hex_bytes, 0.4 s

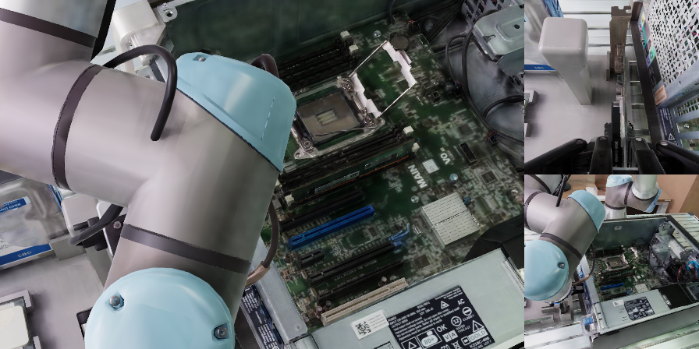R -86 696 263, -11 90 43, 95 -4 31, 15. Camera 765, 0 88 48, 100 0 0

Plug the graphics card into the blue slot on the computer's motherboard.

83080B79D8077FC800FF2
